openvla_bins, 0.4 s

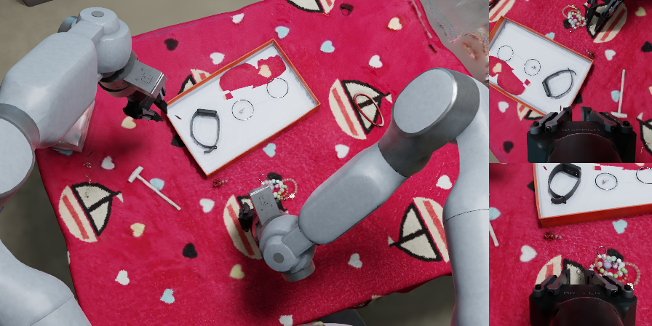R 14 84 1308, -19 -19 96, 92 -39 10, 23. L -161 -93 1200, 22 29 93, -48 86 -16, 16. Camera 1302, 0 -24 -97

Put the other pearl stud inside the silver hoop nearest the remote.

128 129 128 128 128 128 0 128 128 128 128 128 128 41
